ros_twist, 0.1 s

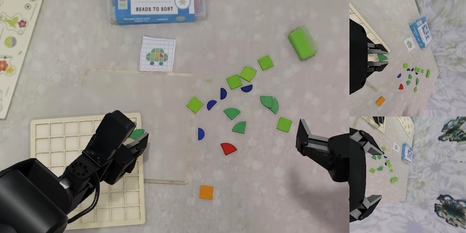R 358 -222 225, 80 14 -58, 17 -99 -1, 107. L 352 110 60, 55 -44 -71, -63 -77 -1, 24. Camera 154 34 1085, 22 0 -97, 1 -100 0

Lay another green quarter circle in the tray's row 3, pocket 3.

right_twist: {linear: {x: 0.000, y: 0.000, z: 0.000}, angular: {x: 0.00, y: 0.00, z: 0.00}}
right_gripper: {position: 0.107}
left_twist: {linear: {x: -0.082, y: 0.308, z: -0.032}, angular: {x: -0.02, y: -0.06, z: 1.10}}
left_gripper: {position: 0.016}
